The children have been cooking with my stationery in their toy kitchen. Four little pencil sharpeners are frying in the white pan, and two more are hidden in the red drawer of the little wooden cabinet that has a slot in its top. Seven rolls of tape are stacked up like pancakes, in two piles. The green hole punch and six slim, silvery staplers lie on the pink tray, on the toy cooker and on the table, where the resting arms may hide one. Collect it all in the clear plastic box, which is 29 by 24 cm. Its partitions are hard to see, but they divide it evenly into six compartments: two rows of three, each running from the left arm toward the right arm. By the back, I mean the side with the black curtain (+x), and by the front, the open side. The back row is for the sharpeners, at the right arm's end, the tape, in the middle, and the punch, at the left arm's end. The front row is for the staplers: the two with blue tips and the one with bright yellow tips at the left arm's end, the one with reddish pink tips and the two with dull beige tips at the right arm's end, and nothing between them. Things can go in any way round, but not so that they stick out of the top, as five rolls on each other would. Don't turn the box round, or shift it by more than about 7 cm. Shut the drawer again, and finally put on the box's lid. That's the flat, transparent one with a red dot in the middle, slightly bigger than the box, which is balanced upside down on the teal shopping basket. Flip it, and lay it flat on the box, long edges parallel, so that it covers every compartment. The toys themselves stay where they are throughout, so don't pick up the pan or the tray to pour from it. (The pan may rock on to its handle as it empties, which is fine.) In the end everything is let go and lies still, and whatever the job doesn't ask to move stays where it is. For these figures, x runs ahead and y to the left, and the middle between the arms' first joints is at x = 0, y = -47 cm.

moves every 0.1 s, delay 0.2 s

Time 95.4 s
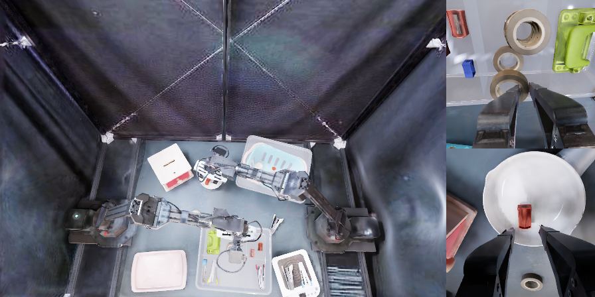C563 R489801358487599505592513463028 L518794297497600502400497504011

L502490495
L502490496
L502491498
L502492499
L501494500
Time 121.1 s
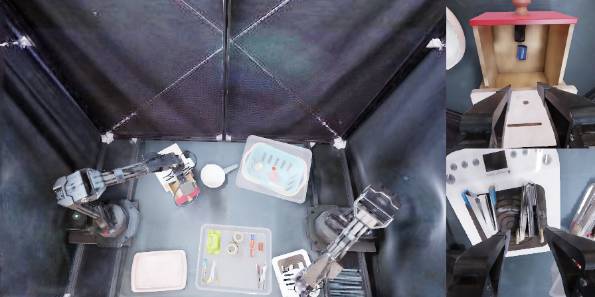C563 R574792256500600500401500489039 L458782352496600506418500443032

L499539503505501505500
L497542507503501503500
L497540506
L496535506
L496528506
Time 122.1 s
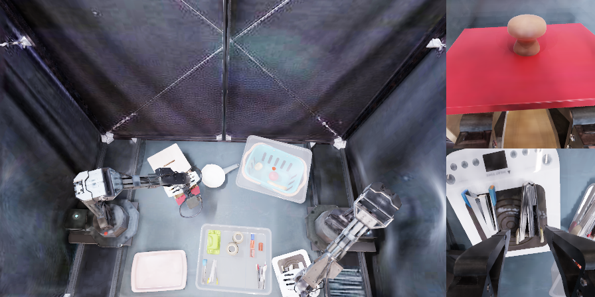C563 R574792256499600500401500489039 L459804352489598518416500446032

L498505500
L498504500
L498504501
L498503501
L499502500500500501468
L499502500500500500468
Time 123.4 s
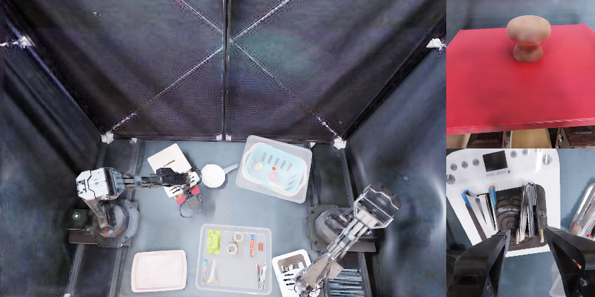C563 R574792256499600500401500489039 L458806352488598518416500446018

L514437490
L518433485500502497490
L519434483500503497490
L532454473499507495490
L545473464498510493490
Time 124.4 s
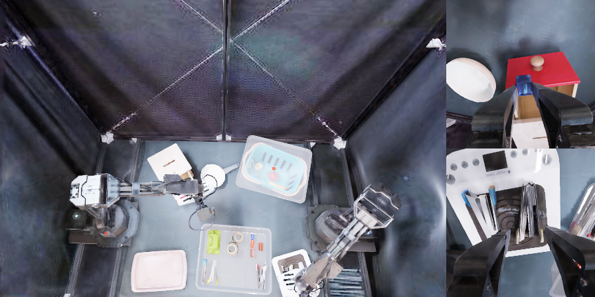C563 R574792256499600500401500489039 L479781333496599516409503459017

L566504446496515491490
L566502446496515490490
L566502446496515490490
L566502445497515490490
L566501444496515490490
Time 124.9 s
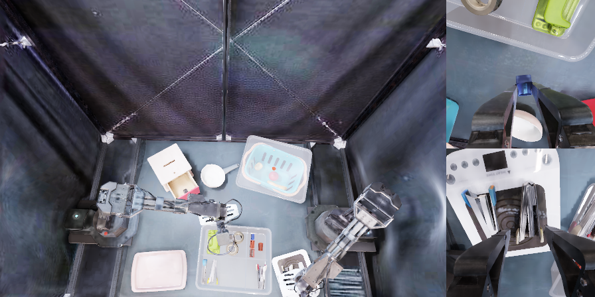C563 R574792256499600500401500489039 L506787312509599511403511478017

L563499446496515490490
L560498448496515490490
L550495455497512491490
L541493461497510492490
L530489471497508494490
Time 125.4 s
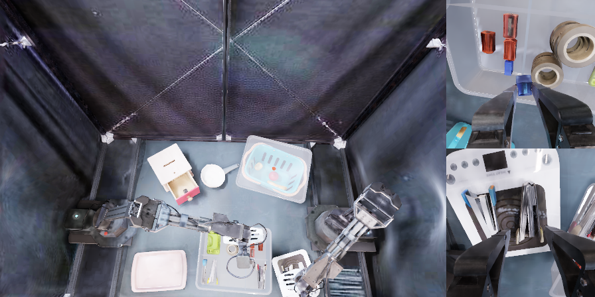C563 R574792256499600500401500489039 L532793292520598504402520498017

L522486477498506494490
L514483485498503495490
L508483488499502496490
L505482490499502496490
L503483492499502497490
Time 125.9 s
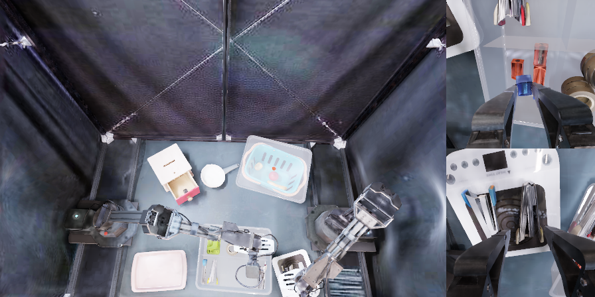C563 R574792256499600500401500489039 L542796284524597500403524504017

L504482491499502496490
L504482491499502496490
L503484493499501497490
L502487495
L501489498
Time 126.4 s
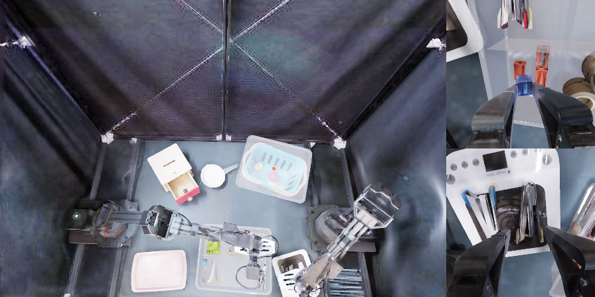C563 R574792256499600500401500489039 L543795283525597500403525505017

L501492501
L501492501
L501494501
L501496501
hold
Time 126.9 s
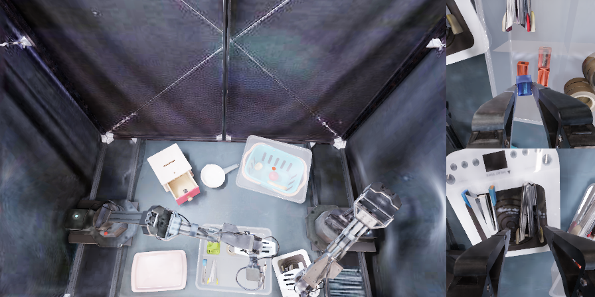C563 R574792256499600500401500489039 L543793282526597499404526506017

hold
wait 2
L502510499500501500490
L503520499
L505529497
L504540495
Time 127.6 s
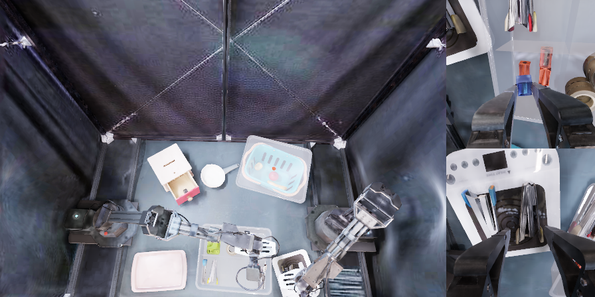C563 R574792256499600500401500489039 L544792281528596499404528506017

L503545495501501503490
L503541494
R499509502500499500500 L503535494
R498517504500497499500 L502532494
R499523505501497499500 L501528496
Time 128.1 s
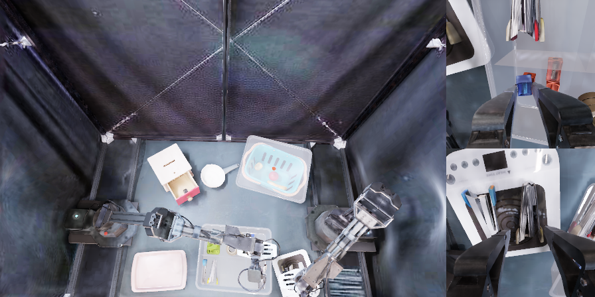C563 R574792256499600500401499489039 L547801280529596498404529507017

R500525506 L500525497
R500521505 L499522498
R501517505 L498519499
R501512505 L497517499
R502509506 L497517499
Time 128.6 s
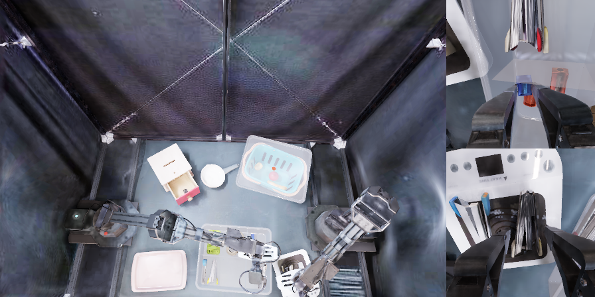C563 R573799255498600499401498485039 L548805279529596498405529507017

R502507506 L497516499500500503514
R502506506 L496517499501500503508
R501505506 L497512499501500502505
R501505506 L498508499
R501504505 L498507498
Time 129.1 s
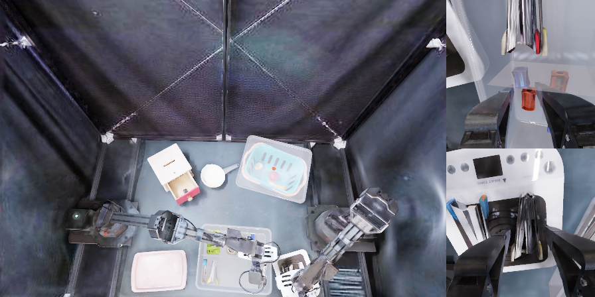C563 R573800255499600499401498485039 L548807279528596499404528507025

R501503502 L498505498
R501502502 L498504497
L498504497
L498504498
R500500500500500500461 L495490498
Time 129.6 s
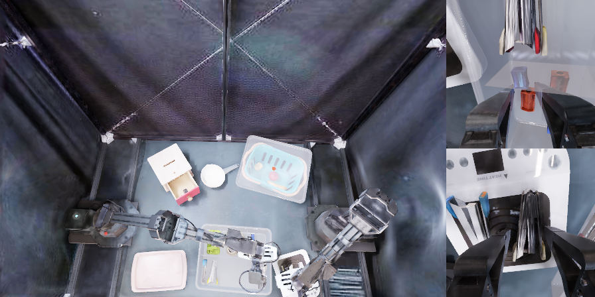C563 R574801256500600500401500486039 L548808279528596499404528507025

R500500500500500500461 L493475499
R500500500500500500473 L488455499
R500500500500500500473 L488434500
R500488500500500500473 L489420502
R500477500 L491416507499499496500
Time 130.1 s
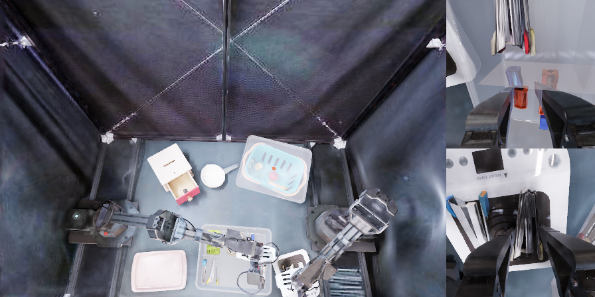C563 R574801257500600500401500486028 L544804278524597499403524508025

R491465498499501500490 L484416517498497496500
R482458496498503501490 L475418525498496497500
R463468497498507500490 L462438541497493499500
R449480498498510499490 L452460556496490501500
R443491500499511498490 L448477566496488501500
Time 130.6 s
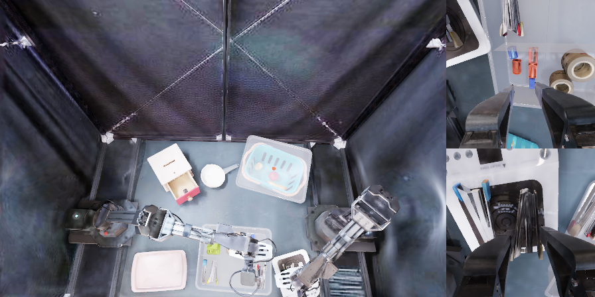C563 R571792257502600502401502487028 L535777278523597497403523507025

R444496500499511498490 L446484569496487501500
R454497497499508498490 L444489565496488502500
R462497497499506499490 L444491562495489502500
R472495497499505500490 L444492561495490502500
R479494497499504500490 L443494561496489503500
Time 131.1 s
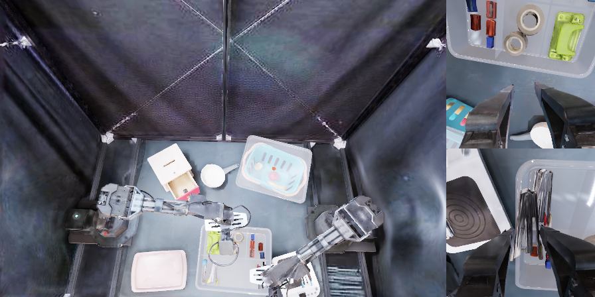C563 R550791258507600502400507502028 L511771301519598494402518490025

R487494496 L443497560496488503505
R493494496 L442501559495488504505
R495493496 L443509558495486504500
R496493496 L442515558495484505500
R496493496 L445520553496483505500
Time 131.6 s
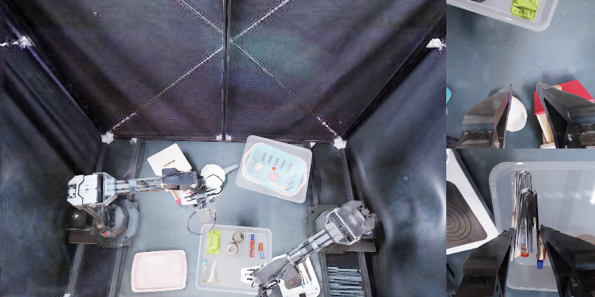C563 R544791258509600502401508506028 L487771325515598489404512473029

R497494496 L449523550496483505500
R498495498 L457521541496486505500
R498495498 L463518535497488504500
R499496499 L474513524498492503500
R499497499 L481509518499494502500
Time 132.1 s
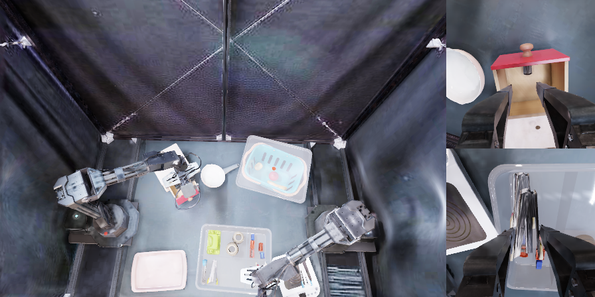C563 R543790258508600501401508506028 L466779344511598486413502451029

R500498500 L488505511499497501500
R499498500 L492503508
R499498500 L494502506
L495502505
L494502505
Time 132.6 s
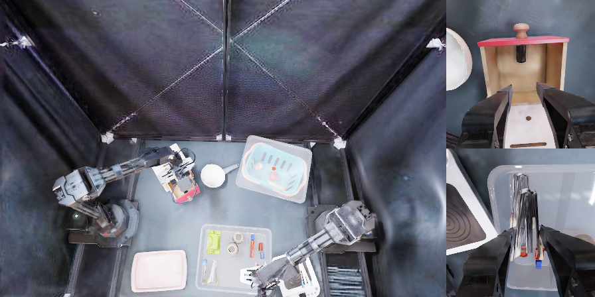C563 R543790257508600501400508506028 L461782349510598485416500446029

L495501505
L496501504
L497500502
L498500501
hold
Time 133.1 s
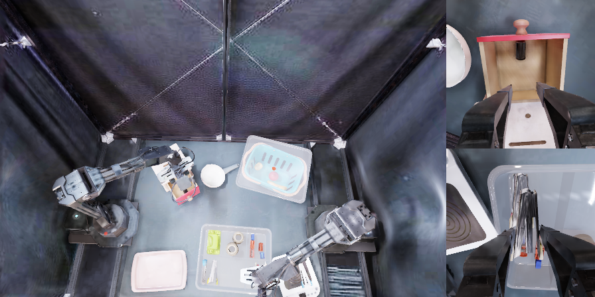C563 R543790257507600501400507506028 L460782350510598485416500446029

hold
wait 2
R503508499 L505504492505500502500
R504517499 L510507484509499503500
R506524501 L512521481508501502500
R507527501 L511532485505502501500
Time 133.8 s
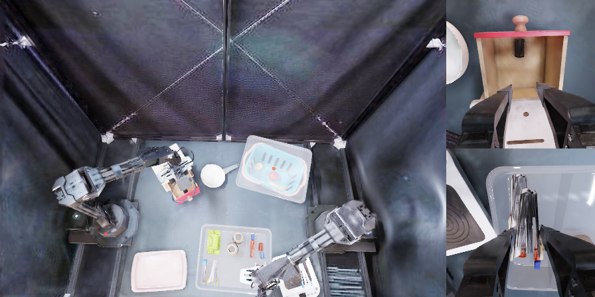C563 R543790257506600500400506506028 L460783350508599488417500444029

R507528501 L506539493
R507527501 L504541495
R507523502 L504536495
R507519501 L504531495
R507515502 L504526495
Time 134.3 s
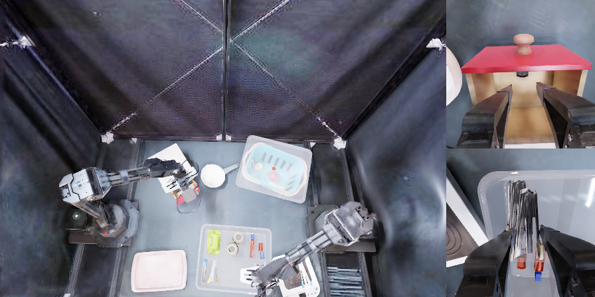C563 R543797257504600499400505507028 L463796345507600494417503445029

R507512502 L503523495
R507511502501500497490 L503518495
R506510501 L502514494
R506510502501500497514 L502509495
R506510503502500497506 L501506495
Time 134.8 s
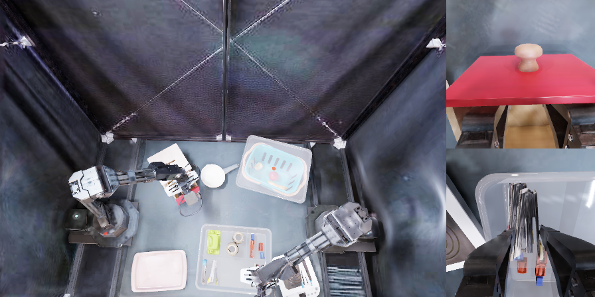C563 R543799257504600498400505507028 L464805345507600494417503444029

R505507502 L501504496
R503504501 L501504496
R502502500 L501504496
L501502497
L501501498
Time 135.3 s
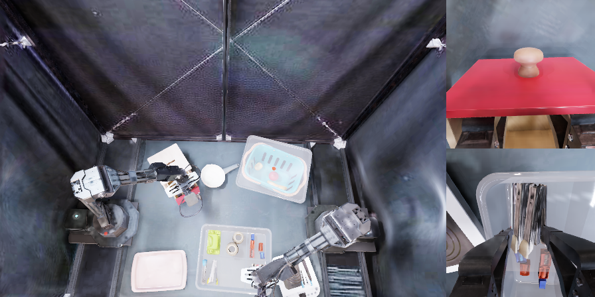C563 R544801258507600499400507507034 L464806344507600494417502445029

hold
hold
R500487499
R498474500
R501460499499499502500 L500500500500500500471
R503450498498498504500 L500500500500500500471
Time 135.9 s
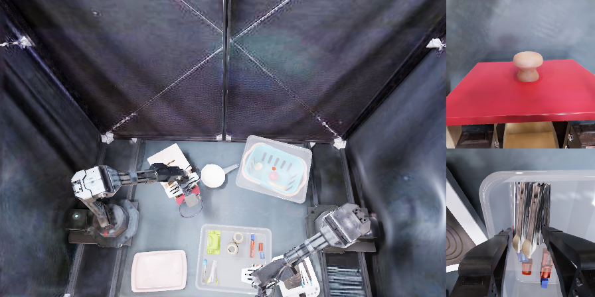C563 R545801258509600501401509507034 L464806344507600494416502445029

R523462498498495505500 L500500500500500500482
R541477498498492505500 L500500500500500500482
R558493500499489504500 L498486501500500500482
R565500501499488504500 L497472502
R564503502499488504505 L498453505
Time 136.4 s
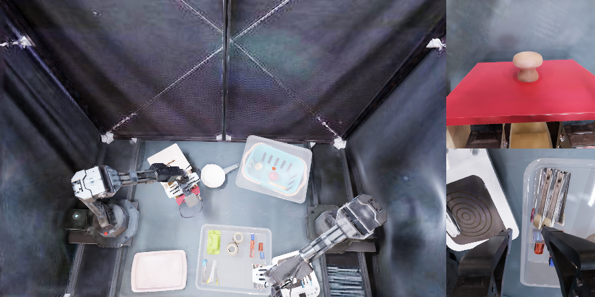C563 R556789258506600501400506500034 L464806344506600493416502445019

R561504502499489504505 L500439508
R549504502499491503505 L502435509502500497490
R540506502499492503500 L502437508
R526507502499495502500 L517454498502502497490
R517506501499497501500 L531471488503505496490
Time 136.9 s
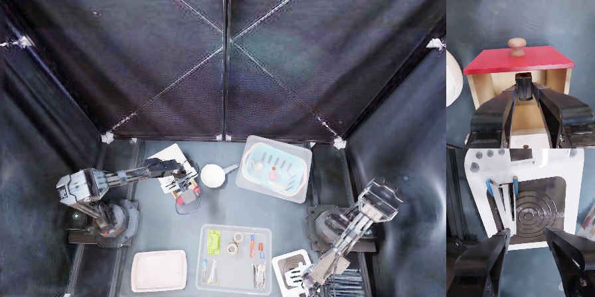C563 R583790259501600501401502484039 L463788343505600492415500447019

R507504500 L548489475504510495490
R502502500 L559500466504513495490
L565505463504514495490
L567506462504514494490
L567506463504514494490
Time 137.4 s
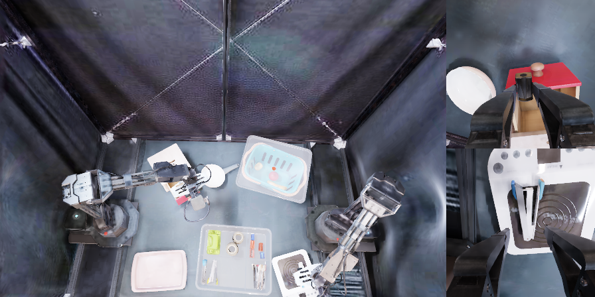C563 R589792260500600501402500480040 L478781334508600495410506458019

L567506463504513494490
L567505463504513493490
L567504462504513493490
L567503462504513493490
L567502462504513493490
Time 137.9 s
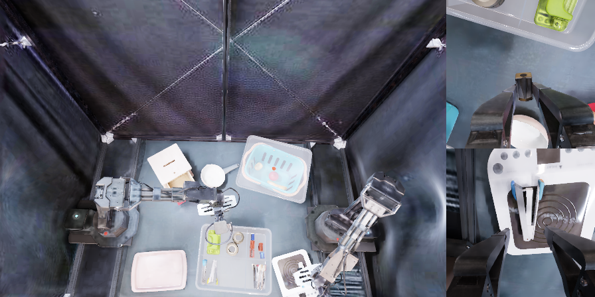C563 R589792259500600500402500480040 L506787317513599498403512479019

L564501464503513493490
L561500466503513493490
L552496473503511494490
L542495478502508495490
L531491485502505495490
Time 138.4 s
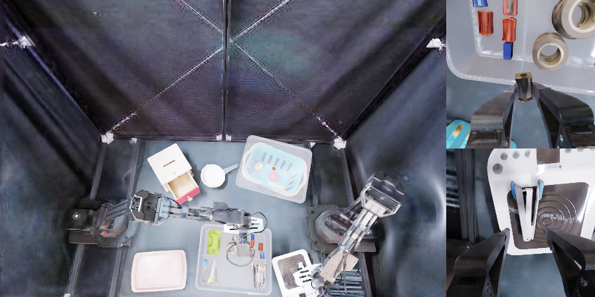C563 R588792259500600500402500480040 L533793300518598499402518499019

L523488491501504495490
L515485497501502496490
L509484500500501496490
L506485502500500496490
L505484502500500496490
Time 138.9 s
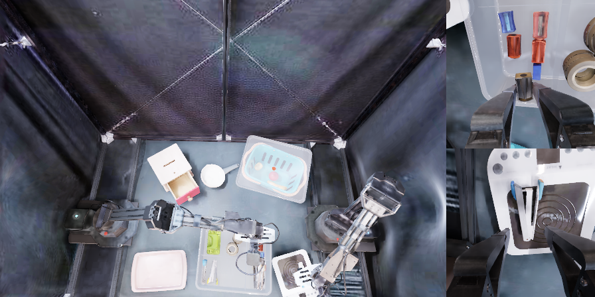C563 R588792259500600500402500480040 L542796294520598499402520507019

L505484503500500496490
L504484503500500497490
L504484503500499497490
L504486502500499497490
L503489501
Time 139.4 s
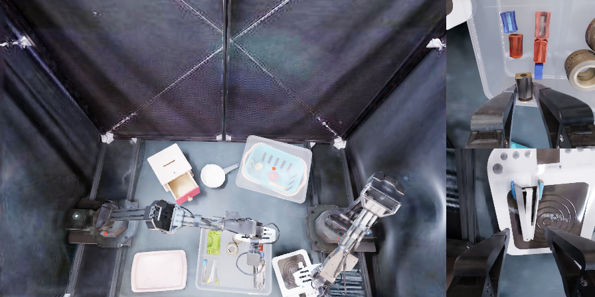C563 R588792259500600500402500480040 L543795294521598499402521507019

L502491500
L501492500
L501495500
hold
hold
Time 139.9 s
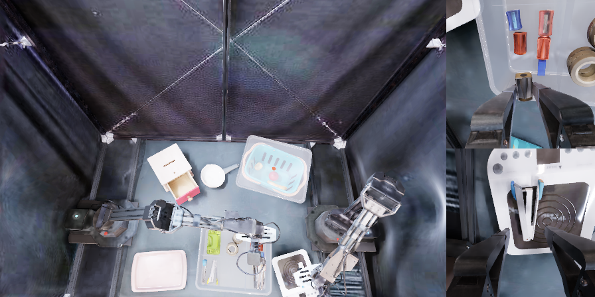C563 R588792259500600500402500480040 L544792294523597499403523507019

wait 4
L501510499500501502490
L503520498501501504490
R500509500 L503533499501501504490
R500518500 L503542501501501504490
R500522500 L504539501
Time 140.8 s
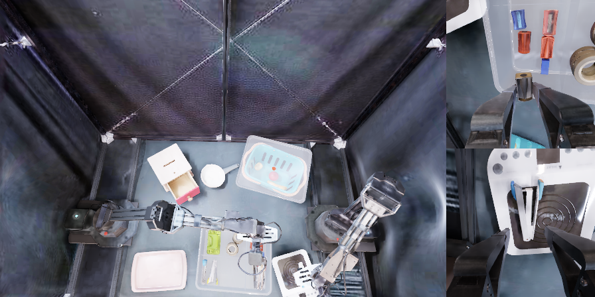C563 R588792259500600500402500480040 L545792294523597500403523507019

R499521500 L503538501500501503490
R499517500 L503532501
R499513500 L502529502
R499508501 L501524502
R500505500 L500522503
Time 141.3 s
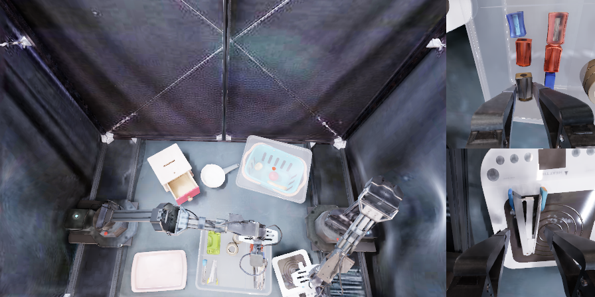C563 R588800259500600500402500480040 L547803294521598500403521508019

R500503500 L499518503
R500502501 L499516503
R500502501 L499514503
R500502501 L499514503
R500501501500500500460 L498514503500500502514
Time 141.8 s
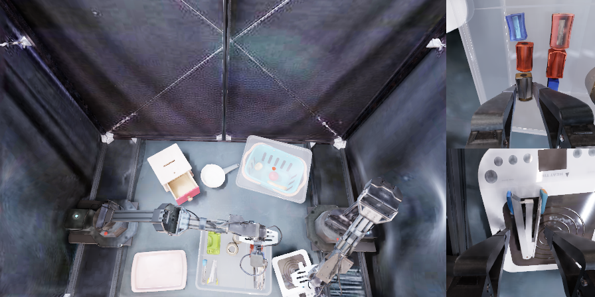C563 R588801259500600500402500480040 L548806294522598500403522508018

R500501501500500500460 L497514503500500503508
R500501500500500501475 L497512502500500502505
R500501500500500500477 L498508502
R500501500500500500477 L498506503
R501501501501500500477 L497506502
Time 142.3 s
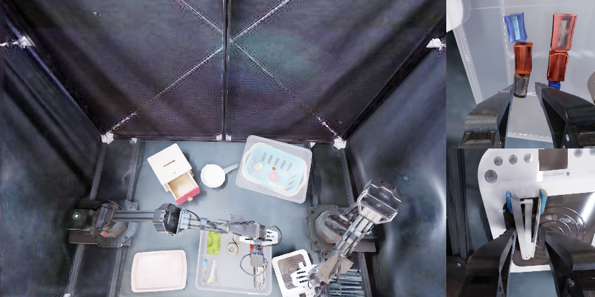C563 R588801259500600500402500480025 L548808294521598499403521508026

L497505502
L497505502
L497505502
R501487501 L494491502
R500472500 L491476502
